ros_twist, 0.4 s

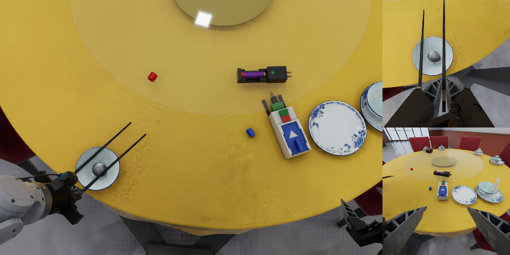R 247 -400 204, 75 30 -59, 36 -93 -1, 82. L 219 234 86, 26 -23 -94, -65 -76 0, 5. Camera 130 -48 940, 31 3 -95, 8 -100 0

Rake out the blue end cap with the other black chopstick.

right_twist: {linear: {x: 0.000, y: 0.000, z: 0.000}, angular: {x: 0.00, y: 0.00, z: 0.00}}
right_gripper: {position: 0.082}
left_twist: {linear: {x: 0.002, y: 0.002, z: -0.079}, angular: {x: -0.02, y: -0.02, z: 0.02}}
left_gripper: {position: 0.000}
